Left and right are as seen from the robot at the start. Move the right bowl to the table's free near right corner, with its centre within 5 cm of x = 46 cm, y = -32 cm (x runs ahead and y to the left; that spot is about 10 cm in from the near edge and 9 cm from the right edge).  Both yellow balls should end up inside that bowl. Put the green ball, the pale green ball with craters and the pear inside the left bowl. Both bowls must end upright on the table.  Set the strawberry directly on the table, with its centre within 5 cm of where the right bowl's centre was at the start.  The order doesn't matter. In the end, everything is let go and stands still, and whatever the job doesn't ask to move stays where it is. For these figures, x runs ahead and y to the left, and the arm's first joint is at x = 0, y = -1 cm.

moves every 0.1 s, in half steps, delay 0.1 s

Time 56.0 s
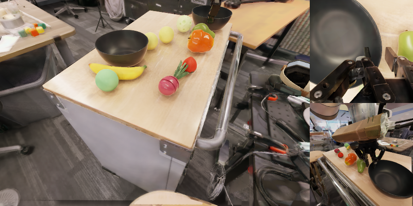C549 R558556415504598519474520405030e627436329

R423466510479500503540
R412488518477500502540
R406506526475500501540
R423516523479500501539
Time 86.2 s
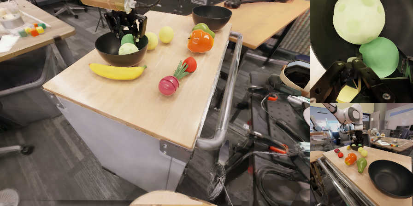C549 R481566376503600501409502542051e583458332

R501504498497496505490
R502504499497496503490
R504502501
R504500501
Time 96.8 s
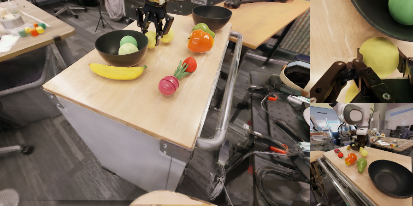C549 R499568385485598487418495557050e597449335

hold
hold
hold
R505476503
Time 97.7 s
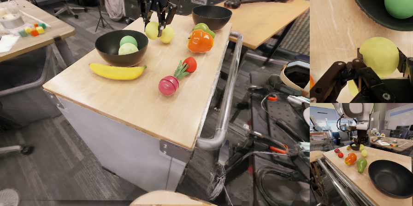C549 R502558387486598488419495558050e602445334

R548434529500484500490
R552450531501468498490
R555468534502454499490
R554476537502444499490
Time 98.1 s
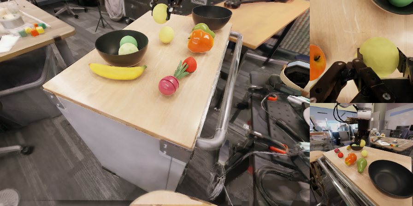C549 R509547391487598487415496552050e608442333

R557484542504440499490
R558488545504438499490
R562494548504438499490
R566500549504438499490
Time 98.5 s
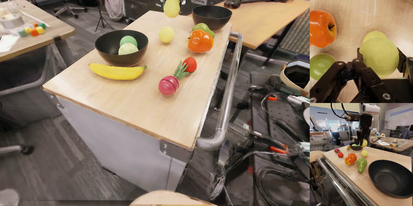C549 R519545396493599487404497528050e612441333

R568502549504438501490
R569506550506436502490
R572506548506436502490
R574506547506436502490
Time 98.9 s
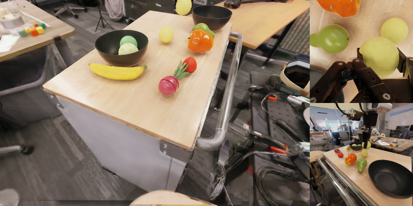C549 R529545404498599488400498500050e614440334

R574504547505436503490
R574504547505436503490
R574504547505436503490
R572504548505436505490
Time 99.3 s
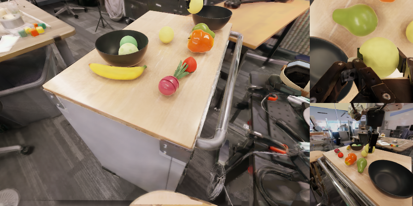C549 R541546411502600491404499471050e617440335

R569504550507436506490
R569506552507438506490
R568508554508438508490
R568512556508436508490
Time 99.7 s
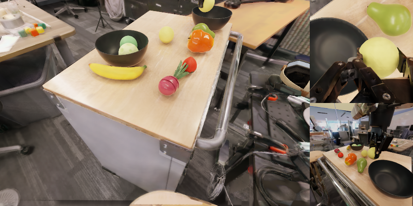C549 R553547417505600492416500446050e621439335

R564518555510436511490
R558522553510436511490
R550530546510436511490
R544534543510436509490
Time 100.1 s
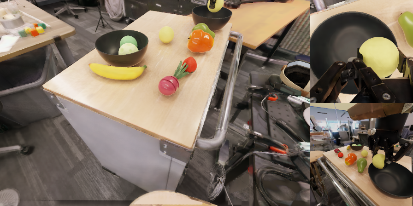C549 R564550424504600495435499424050e624438335

R535544538508452508490
R526548536509468506490
R518548534507480506490
R506536531505486505490
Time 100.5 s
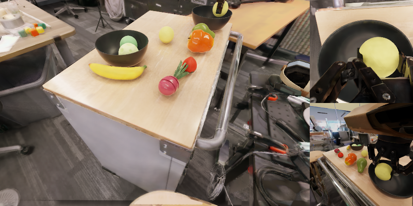C549 R571556427502600498451499413050e625438336

R499536529505490505490
R493532527505492505490
R489534526505492505490
R489532526505494505490
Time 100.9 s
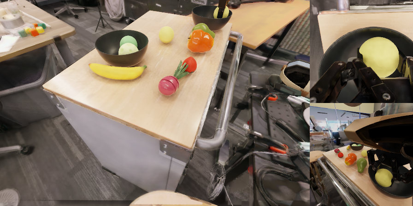C549 R573560427503600498453500411050e624439337

R489530526505494505490
R489530526504494507490
R487528524502494507490
R487526524502494507490
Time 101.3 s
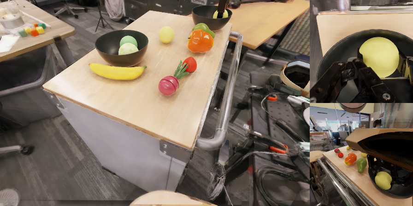C549 R574563428503600499454501411050e622439338

R487520524502496507490
R485516525504496507490
R485512525504496509490
R486510523504496509490
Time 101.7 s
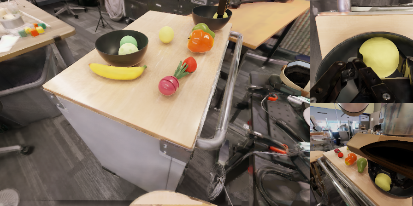C549 R574565428504600499454501411050e621440339

R486508523502496509490
R486508521502496507490
R488508520503496505490
R490506516
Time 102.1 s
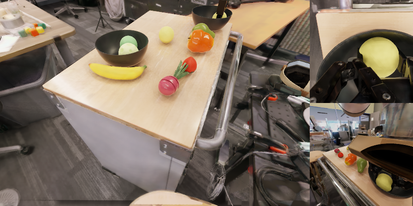C549 R573566429501600500455500411050e621440339

R489502510
R492498506
R495496505
R498496501
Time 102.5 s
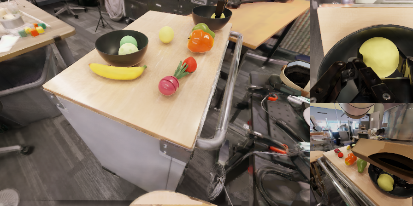C549 R572567431500600501456501410050e620441340

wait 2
R503500497
R503500497
R503500497
R503500497
R503500497
R503500497
R503500497
hold
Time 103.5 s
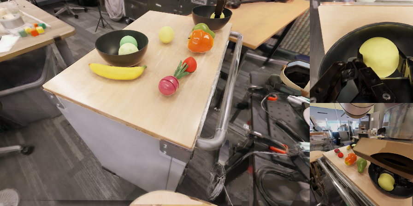C549 R572566431500600501456501410050e620441340

hold
hold
hold
R500498500500500500521
R500498500500500500521
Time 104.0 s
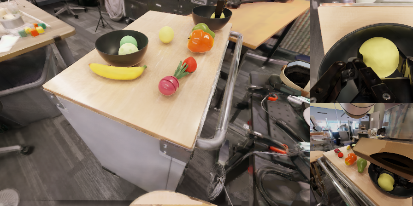C549 R572566431500600500456500410050e620441340

R500498500500500500521
R500498500500500500515
R500498500500500500506
hold
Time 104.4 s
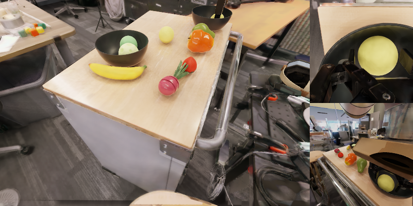C549 R572566431500600500456500410072e620441340

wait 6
R501474498
R501450498
R494430490
R490418483502498501500
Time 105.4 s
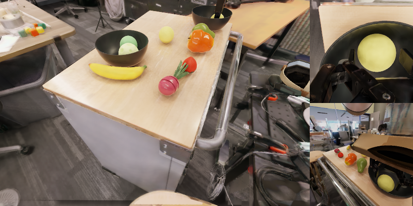C549 R571562431500600499456499410071e622440339

R484430473503482505512
R479448463506468508512
R471472453508456510510
R470490442507448512500
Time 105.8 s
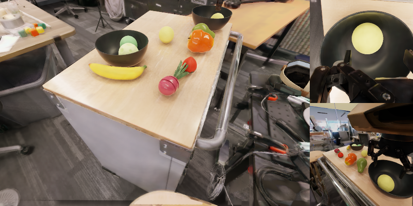C549 R568552428496600500466499406083e626438334

R466500435507446514500
R459504435505446518500
R454506434504446522500
R454506434504446522500
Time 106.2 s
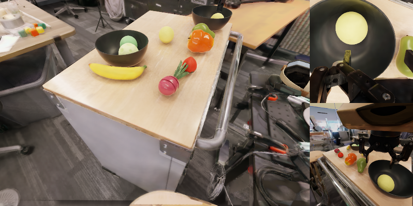C549 R564552421492600499489498401083e629437331

R452506433504446522500
R454506434503450521500
R464504449504464518500
R468506456502468515500
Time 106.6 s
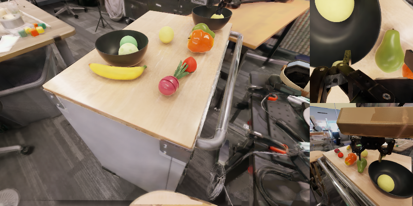C549 R557552412484599495515497401083e631436329

R473506462502472515500
R473508464503472513500
R476508467503476513500
R482506474503482511500
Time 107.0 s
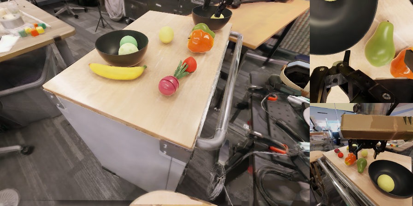C549 R553553407480598491530497405083e631436328

R485508479504486509500
R486512482502488509500
R486514482502488509500
R486516484502486509500
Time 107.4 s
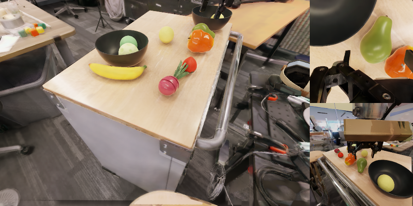C549 R551553404478597488538498407083e631436328

R485518486502486509500
R488518491502490507500
R493516496503494505500
R494516498
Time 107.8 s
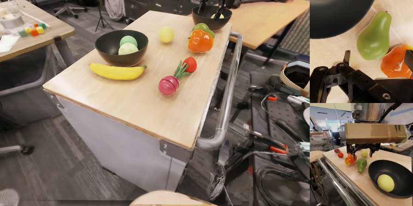C549 R550554402476596487543498410083e631436328

R496514501
R496514501
R496514501
R496512501
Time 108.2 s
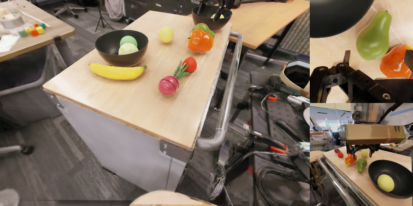C549 R550554401476596487544498410083e631436328

R498510501
R499504502
hold
hold
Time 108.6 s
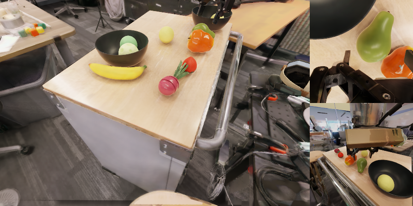C549 R550556401475596488544500410083e630436328

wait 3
R496504499
R494508498500496500500
R492514498
R492520498500494500500
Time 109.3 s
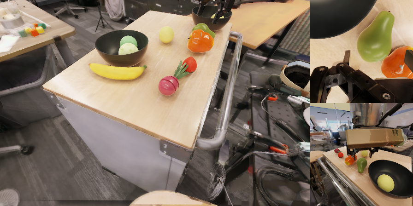C549 R549556401475596488544500410083e630436328

R492524498500492500500
R492524498500492500500
R492524500
R492522500
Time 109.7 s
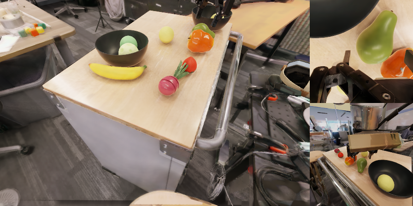C549 R548559401475596487547500412083e628436329

R492522500
R492522500
R492524500
R492524500
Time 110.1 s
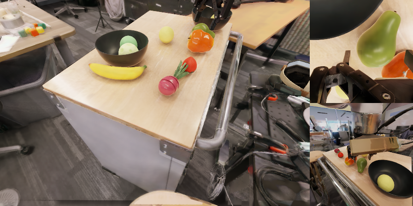C549 R547561400475596487548500412083e626437330

R492524498
R494520498
R492520498
R492520498
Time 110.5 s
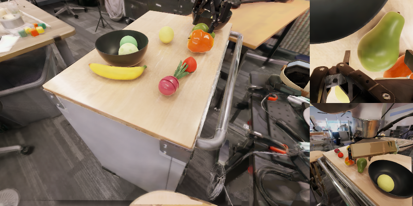C549 R547564400475596487548500412083e624437332

R493522496
R493524496
R491524495
R491524495
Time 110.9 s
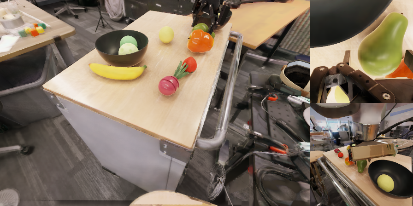C549 R546566400475596487548500412083e623438332

R491522495
R493516496
R495510497
R497506497500498500460
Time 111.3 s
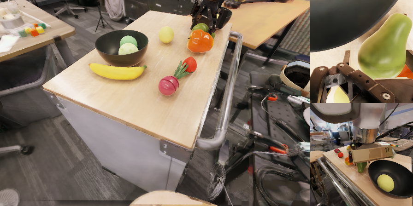C549 R545569400475596487548500412083e621438333

R497502497500498500460
R496500499500500500460
R498498499500500500460
R500492500498500499460
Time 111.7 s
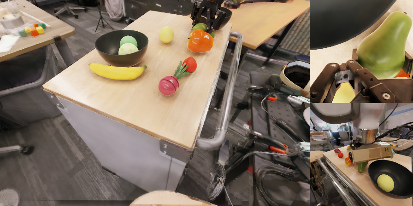C549 R545569400475596487549501413061e620438333

R502488501498500499460
R502486501498500499460
R502486501498500499460
R502486501
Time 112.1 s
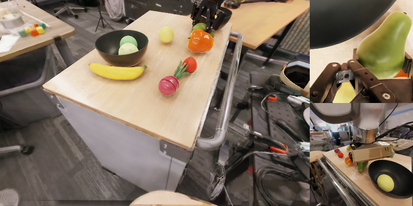C549 R545569400475596487549501413061e621438333

R502486501
R502486501
R502486499
R505488497
R505492497
R505496497
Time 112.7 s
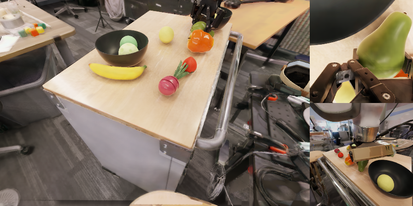C549 R544567400474596486549501413061e621438333

R504500499
hold
hold
hold
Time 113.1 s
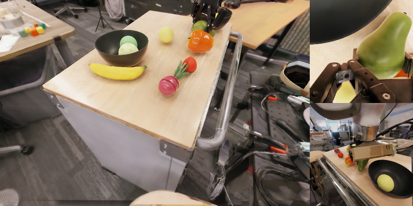C549 R545567400475596486549500413061e622438333

hold
R498478499
R498456499
R487430494
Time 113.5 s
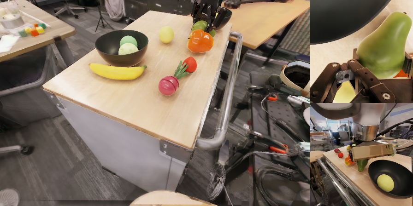C549 R545566400476596486549500413061e622438332

R475414491
R459416483502502501490
R446424477505502497490
R432444469507504496490
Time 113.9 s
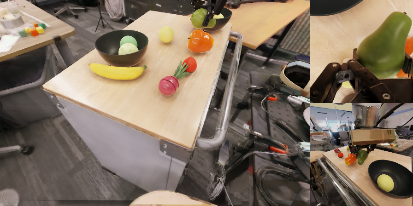C549 R542555399476596487548500412061e626436329

R422460467508504494490
R415478463506502493490
R410488463506502493490
R407500467506502493490
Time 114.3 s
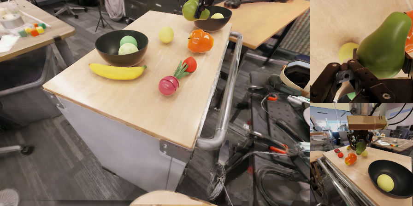C549 R531547393478597491547502412061e627436327

R404508470506502491490
R402512473506502491490
R399514475506502491490
R397514474506504493490
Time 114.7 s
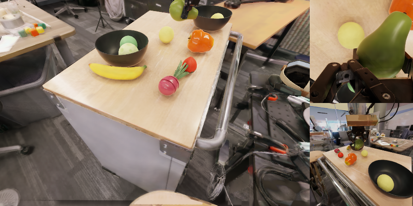C549 R519546388481598495546504411061e622437327

R398514472506504491490
R398514471505502491490
R398514471505502491490
R396516470505502491490
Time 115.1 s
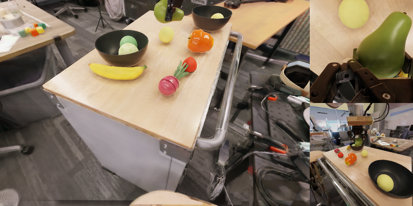C549 R507545383484599499544506410061e614439328

R396516472506502491490
R394518469506502491490
R392518469506500491490
R393518467506500491490
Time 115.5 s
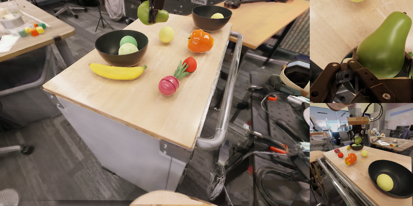C549 R493545377488599503543508410061e604443330

R393520467504500493490
R393526467506502493490
R395532468506502491490
R417532476504500493490
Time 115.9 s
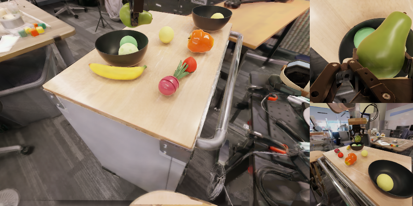C549 R482545373491599505542509410061e596448330

R425540478504500493490
R433544480504500493490
R439544481504500493490
R447540482504498493490
